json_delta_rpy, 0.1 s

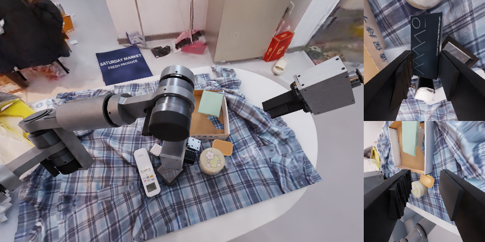R 641 -254 138, 3 71 -71, -3 -71 -71, 36. L 547 6 54, 0 1 -100, -98 20 0, 32. Base. Head 0 60. Camera 372 -2 537, 50 0 -86, -1 -100 0

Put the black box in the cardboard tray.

{"left": {"position": {"x": 8.0, "y": -6.0, "z": 9.1}, "rotation": {"roll": -2.0, "pitch": 0.6, "yaw": 0.4}, "grip": 0.40}}
